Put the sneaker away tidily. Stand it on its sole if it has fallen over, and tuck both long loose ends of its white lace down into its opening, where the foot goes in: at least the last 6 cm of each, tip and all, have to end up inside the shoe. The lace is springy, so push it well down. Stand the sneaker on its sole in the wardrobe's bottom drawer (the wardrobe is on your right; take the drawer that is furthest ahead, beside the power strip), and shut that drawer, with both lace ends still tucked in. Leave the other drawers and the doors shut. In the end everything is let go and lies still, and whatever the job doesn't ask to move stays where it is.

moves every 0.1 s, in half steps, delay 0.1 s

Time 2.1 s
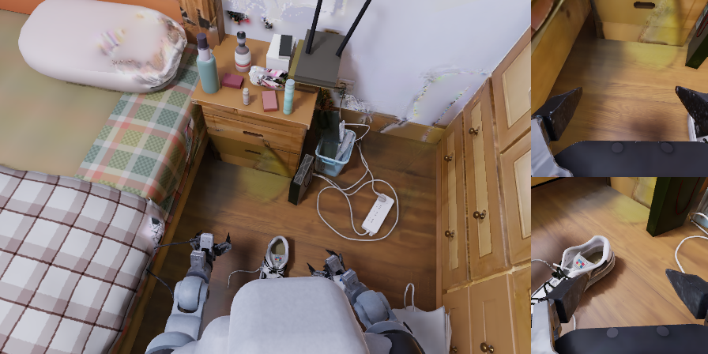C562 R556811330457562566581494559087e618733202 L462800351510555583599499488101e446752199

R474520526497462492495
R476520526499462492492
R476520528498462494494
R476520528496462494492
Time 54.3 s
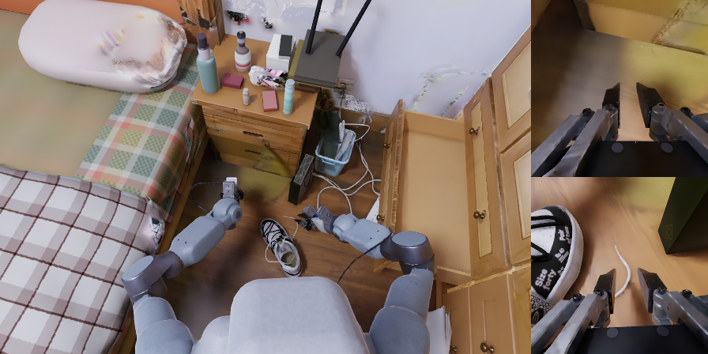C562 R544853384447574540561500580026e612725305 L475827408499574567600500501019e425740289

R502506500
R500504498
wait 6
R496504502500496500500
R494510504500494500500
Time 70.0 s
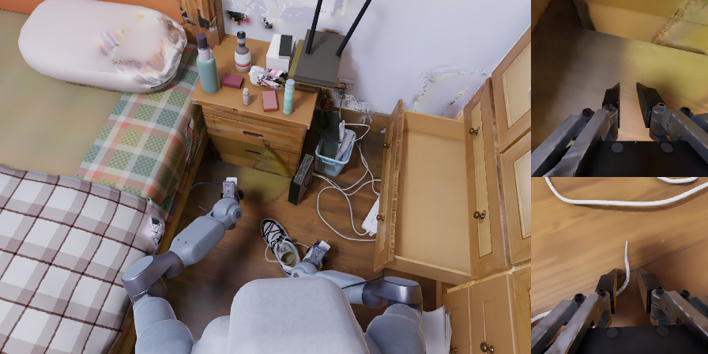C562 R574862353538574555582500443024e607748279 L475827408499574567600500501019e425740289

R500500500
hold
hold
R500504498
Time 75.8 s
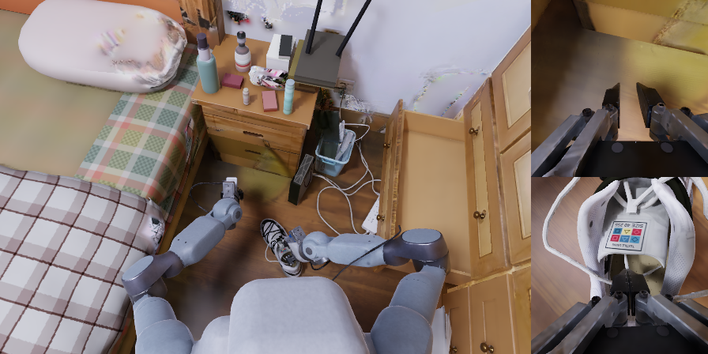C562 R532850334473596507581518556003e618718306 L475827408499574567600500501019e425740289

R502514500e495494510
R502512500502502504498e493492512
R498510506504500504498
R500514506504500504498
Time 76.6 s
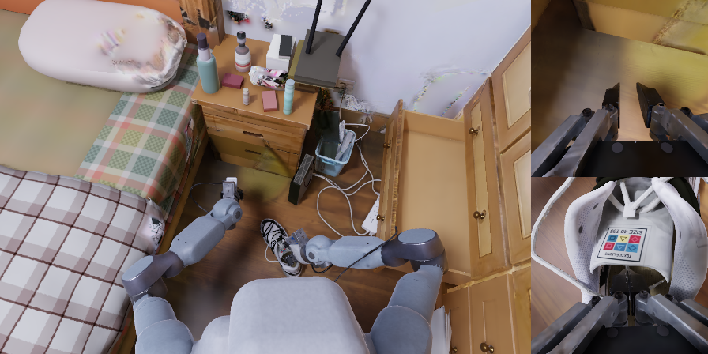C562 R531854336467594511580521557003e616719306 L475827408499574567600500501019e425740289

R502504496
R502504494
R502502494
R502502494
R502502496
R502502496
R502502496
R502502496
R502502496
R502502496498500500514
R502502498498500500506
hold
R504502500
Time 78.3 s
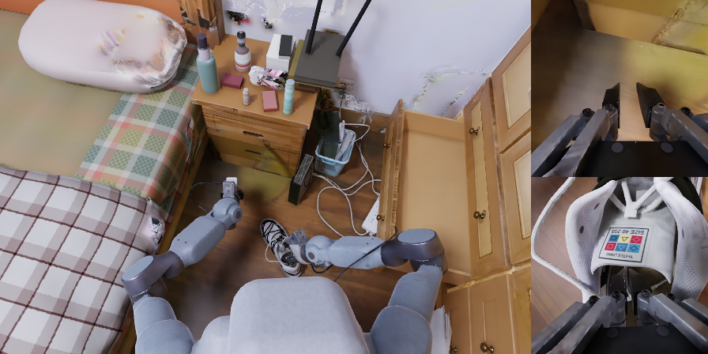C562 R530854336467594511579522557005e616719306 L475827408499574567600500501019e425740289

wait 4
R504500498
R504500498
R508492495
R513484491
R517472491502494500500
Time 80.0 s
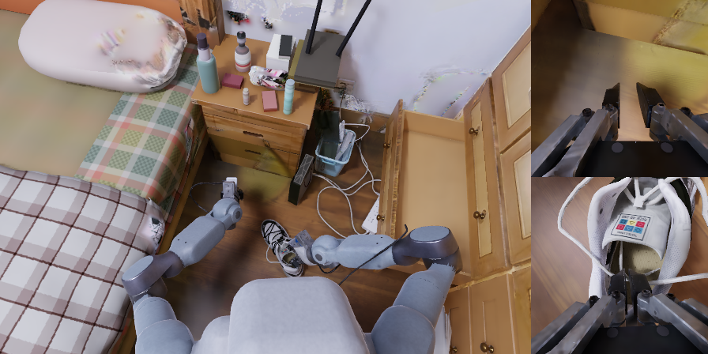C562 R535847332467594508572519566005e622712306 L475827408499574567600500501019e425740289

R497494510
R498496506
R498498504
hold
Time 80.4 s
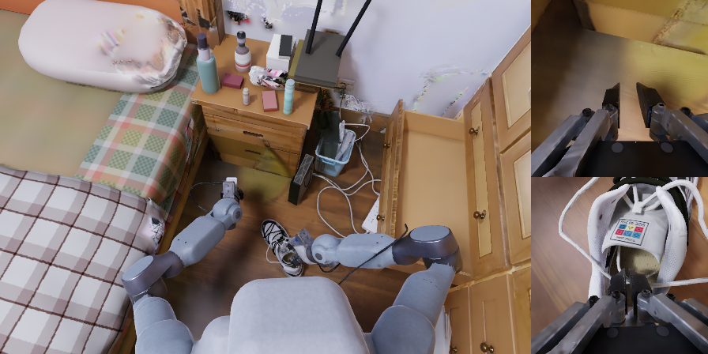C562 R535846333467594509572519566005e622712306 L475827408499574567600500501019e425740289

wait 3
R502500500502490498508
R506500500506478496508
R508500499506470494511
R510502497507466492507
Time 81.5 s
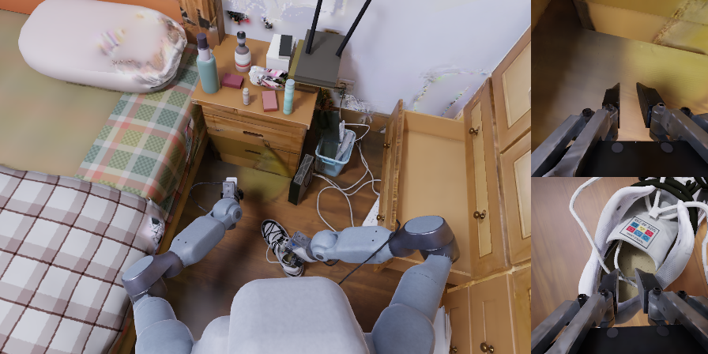C562 R537846333471595506545508589020e618707312 L475827408499574567600500501019e425740289

R510502501507464492500e470472532
R508502501509464493500
R508504501506468494500
R506502498504472494500
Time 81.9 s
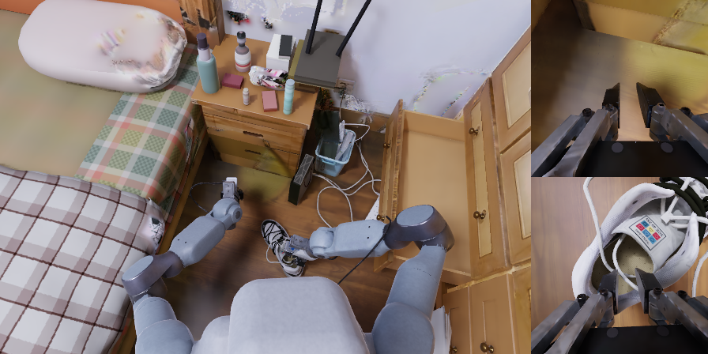C562 R538846334474596504521502598021e613702317 L475827408499574567600500501019e425740289

R506502502502486496500
hold
R504502498
R502502498
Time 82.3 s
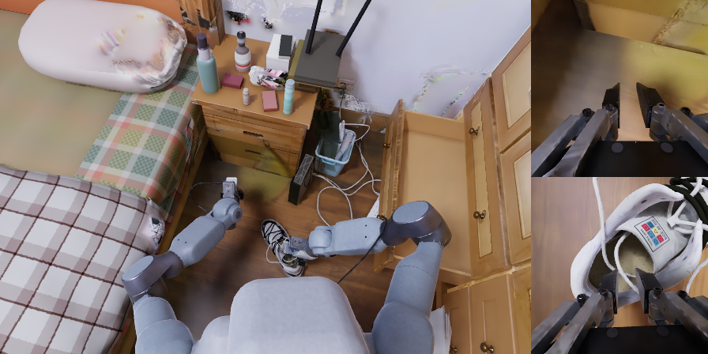C562 R538846334475597503512500599021e611701319 L475827408499574567600500501019e425740289

hold
hold
hold
R500500498500500500479
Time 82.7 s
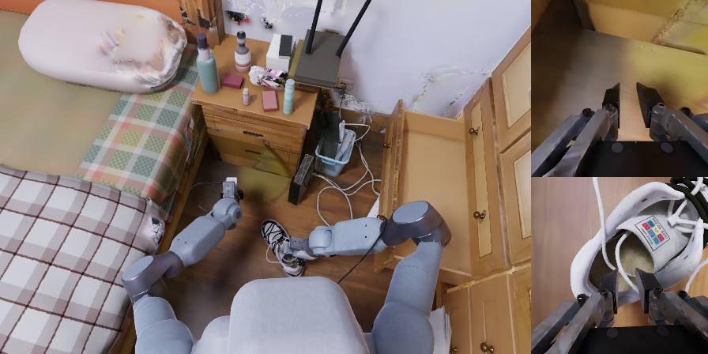C562 R538846334475597503512500599021e611701319 L475827408499574567600500501019e425740289

R500500498500500500479
R500500498500500500488
hold
hold
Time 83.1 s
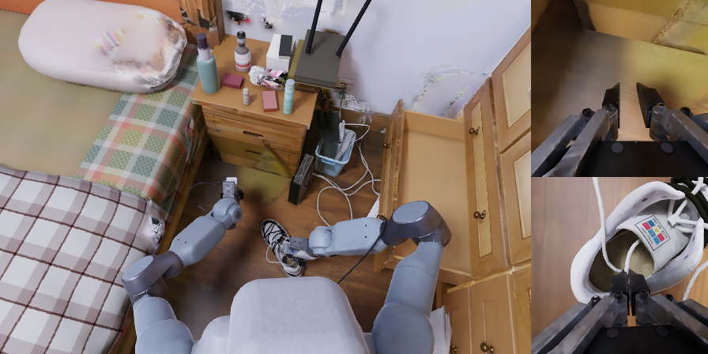C562 R539846334475597503512500599003e611701319 L475827408499574567600500501019e425740289

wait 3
R498506500500506500498
R494514502500512500498
R488526501500520500498
R482532505502526498498e482536497
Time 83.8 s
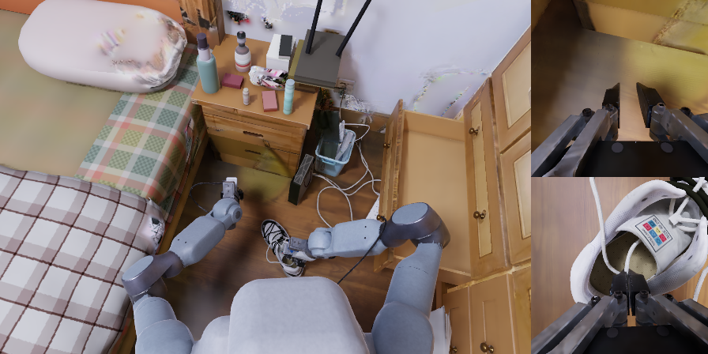C562 R538848334475597505518500598003e610703318 L475827408499574567600500501019e425740289

R475534506504526500498e480538495
R475532512506522504498
R483524513506518504498
R487518511506514504498
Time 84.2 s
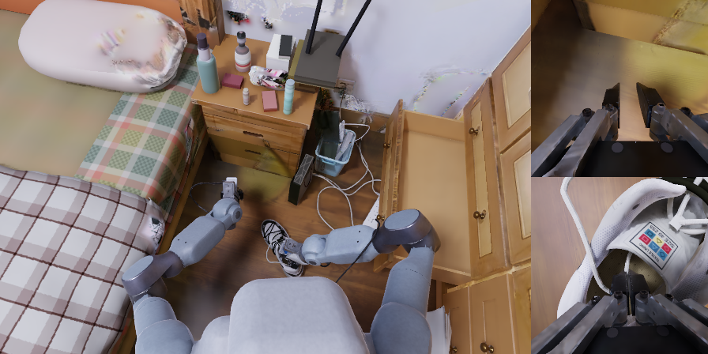C562 R534854335476596512534497594003e608710317 L475827408499574567600500501019e425740289

R489508507502508504514
R496504504500504502509
R498500506500502500509
hold
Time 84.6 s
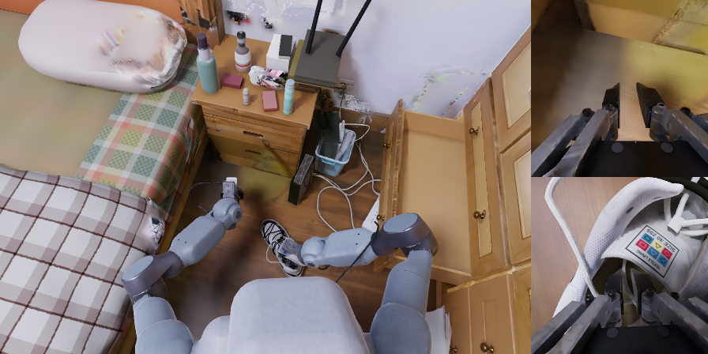C562 R532856336475596515539496592011e608713316 L475827408499574567600500501019e425740289

hold
hold
hold
hold
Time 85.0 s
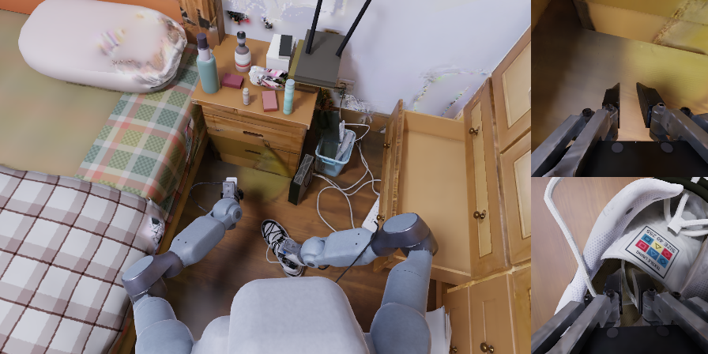C562 R532856336475596514539496592013e608713316 L475827408499574567600500501019e425740289

R500494500
R504488498
R509470493
R513456489
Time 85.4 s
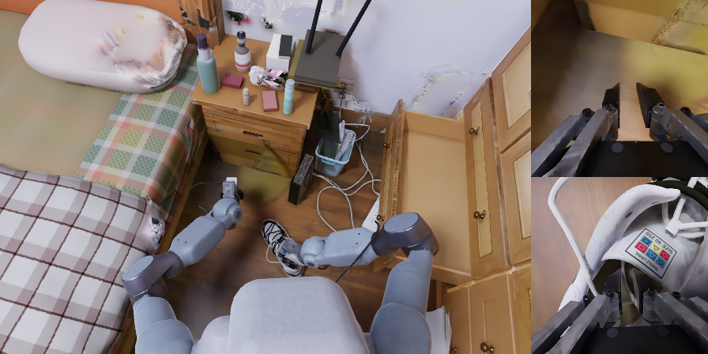C562 R533854336475596515539496592013e609712315 L475827408499574567600500501019e425740289

R513442485500506504500
R513434483500514504500
R513434483502522506500e548466479
R505438482503526508500e546472475
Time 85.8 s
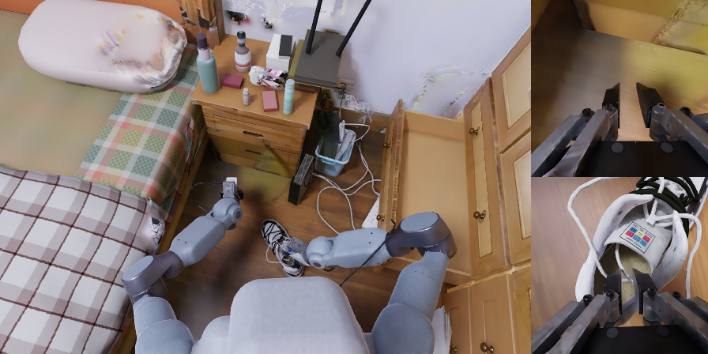C562 R536843335475595517547496588013e617706313 L475827408499574567600500501019e425740289

R507456482503530508500
R505468484503532508500
R505478484505536508500
R505480484506536506500
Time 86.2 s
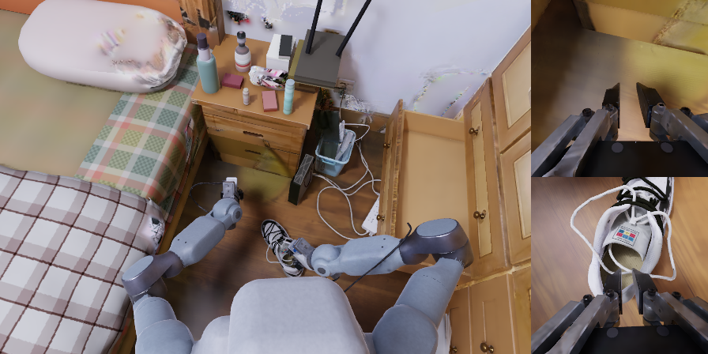C562 R539835334475593527566496575013e625705307 L475827408499574567600500501019e425740289

R505484480506536506500
R503484486506536506500
R505492482506536506507
R503496484508536507507e506544466
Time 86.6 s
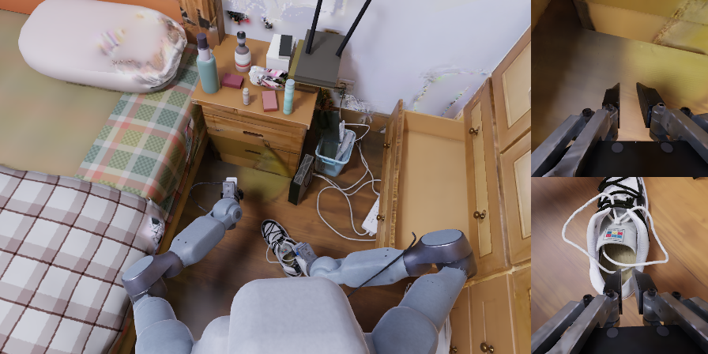C562 R540832332481590538584495554014e628710302 L475827408499574567600500501019e425740289

R503502480508536505509e500550466
R503504480508536505506
R499504482508534507508
R499504484508536505506
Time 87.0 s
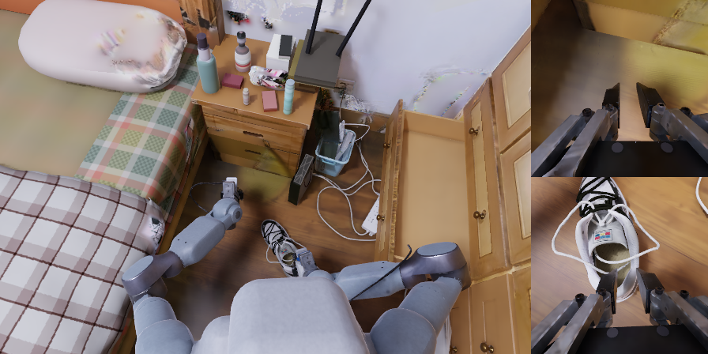C562 R542832330490587548596495529024e627719296 L475827408499574567600500501019e425740289

R501504484508536505508
R499506486508534505506
R505506486508536503509
R503504488510536505506e474552470
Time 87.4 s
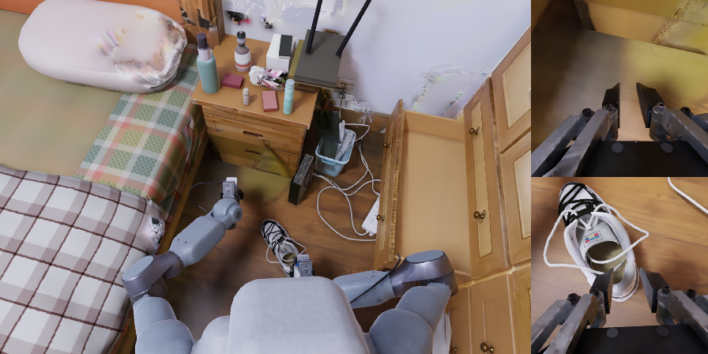C562 R543832327501584555600497503033e622727293 L475827408499574567600500501019e425740289

R503506488508530505505e480546469
R505508486504528502500
R500502494504516502500
hold
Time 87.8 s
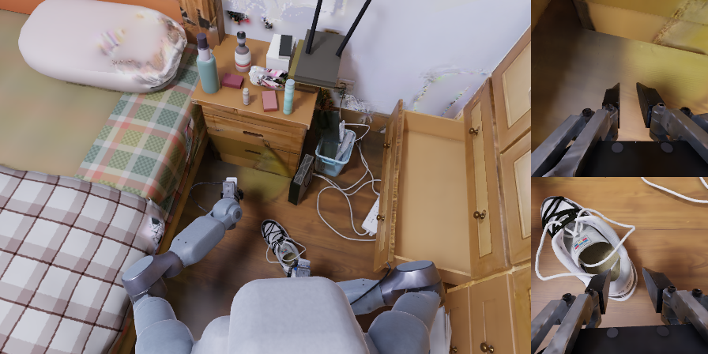C562 R543833325511581558598499482039e618735289 L475827408499574567600500501019e425740289

hold
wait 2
R504500504498488498500
R504498506498478498500
R507496511496470498500
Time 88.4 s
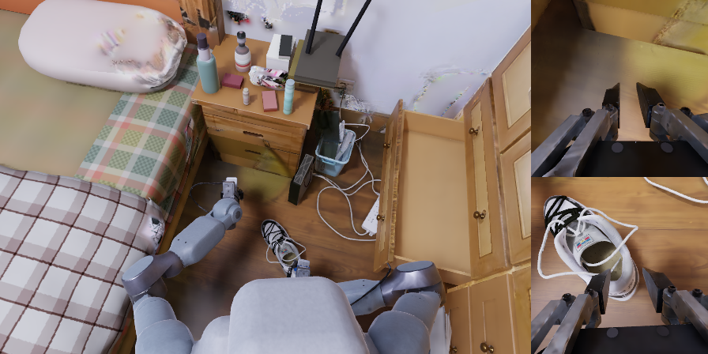C562 R543833326509581558599499486039e619734289 L475827408499574567600500501019e425740289

R505494510496464500500
R507492515496462500495e546454495
R507494513496462498495e543456493
R507492513498464498494
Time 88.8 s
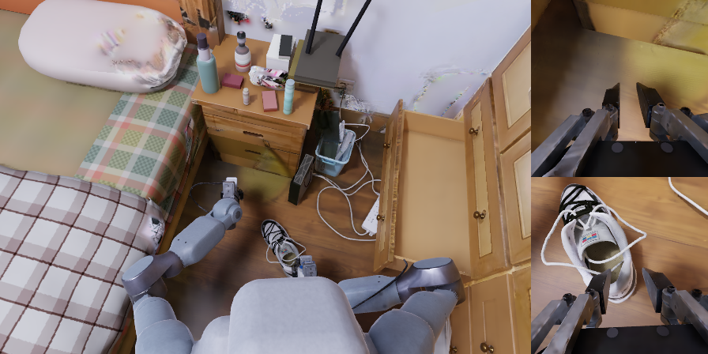C562 R545833328494583556599499512037e627725289 L475827408499574567600500501019e425740289

R507492515498464500500
R507494513496462498500
R509494515496462498500
R509494515498462498500
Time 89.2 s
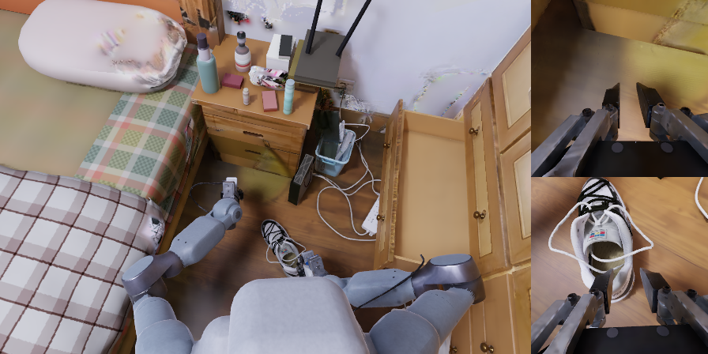C562 R545832330480584550592499539032e634716289 L475827408499574567600500501019e425740289

R513496517498464498500
R511496515496464498494
R513494517498464496494e519468493
R515496519498464496494e514472495
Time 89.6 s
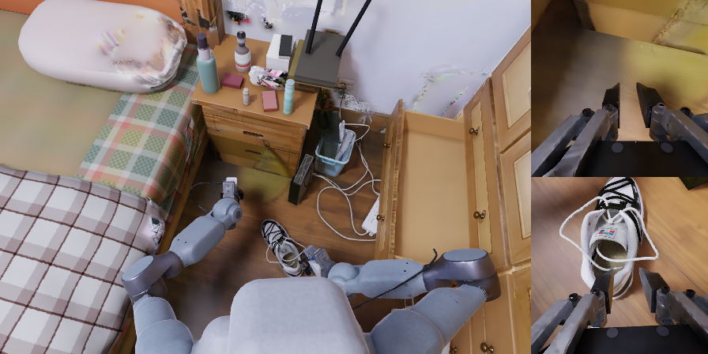C562 R546831332468585541578499563029e638707290 L475827408499574567600500501019e425740289

R513496517496464498500
R513496521498464498500
R515500519500464498500
R513506517500464500500
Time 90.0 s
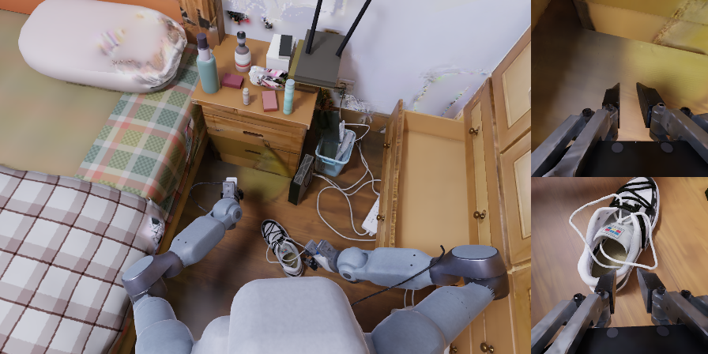C562 R547830334458586529557500582025e640702291 L475827408499574567600500501019e425740289

R513508519500464500500
R511506519502464500500
R511506519502464500500e489498517
R509508517500464500500e487502519
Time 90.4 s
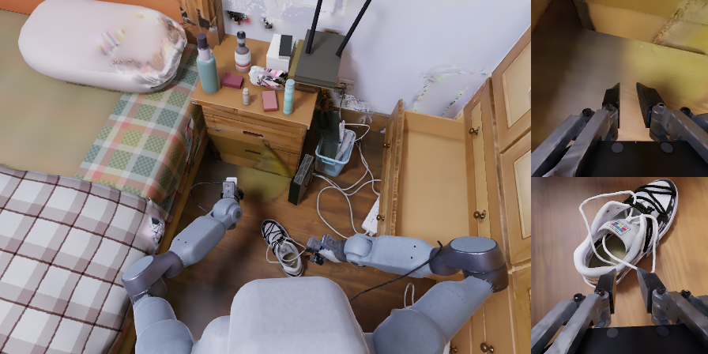C562 R549831336451586516533501594025e638699295 L475827408499574567600500501019e425740289

R506506523500464500500
R506504523502464500500
R510506523502464500500
R511508517500464500500
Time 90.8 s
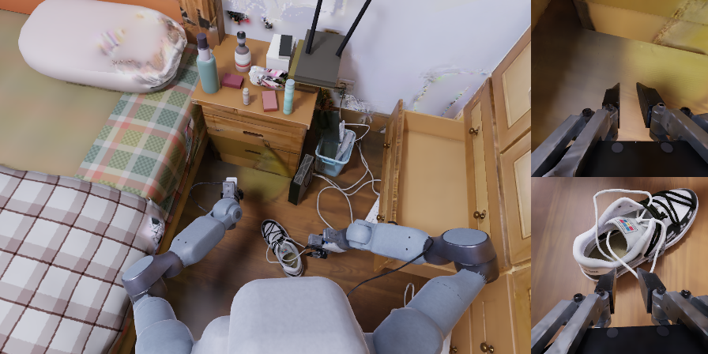C562 R549832339448585502506501600025e634699300 L475827408499574567600500501019e425740289

R511508521502464500500
R509506517502480500500
R509506515502480500500
R507506509500468500500
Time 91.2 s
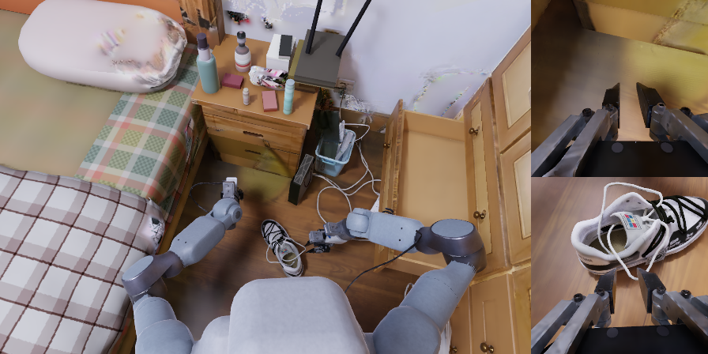C562 R551834341448585491484500599025e629700305 L475827408499574567600500501019e425740289

R503504514500478500500
R505502516502484500500e485512509
R507504509500478500500e483514511
R499502508500486500500
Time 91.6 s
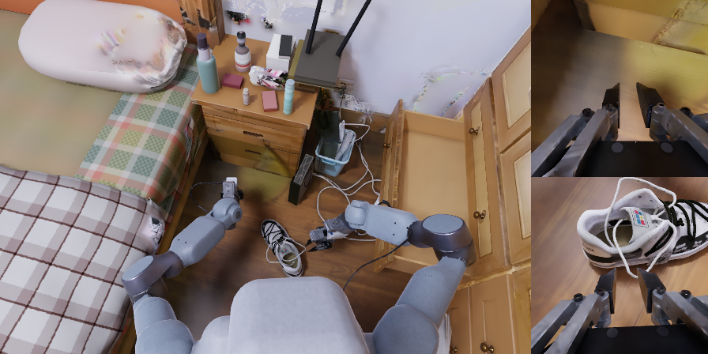C562 R552834342450585482467500594025e625701309 L475827408499574567600500501019e425740289

R499502510
hold
hold
hold
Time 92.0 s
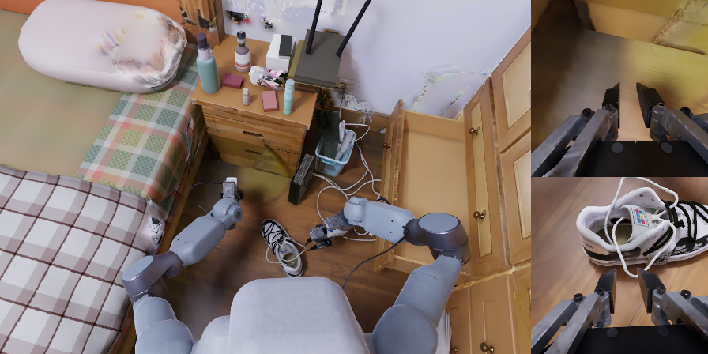C562 R552835344451585481464500593025e623703310 L475827408499574567600500501019e425740289

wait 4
R492514493
R485530489
R481540485
R485540489500502500500
